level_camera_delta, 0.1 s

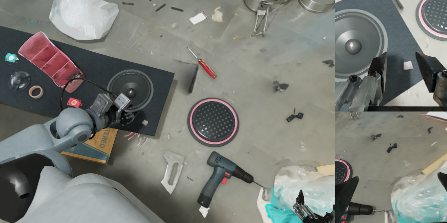R 458 825 12, 35 58 74, 90 1 -43, 101. L -125 904 328, 44 78 45, 73 -3 -68, 38. Camera 1039, 0 94 33, 100 0 0

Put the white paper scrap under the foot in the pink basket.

L515556483478488519499
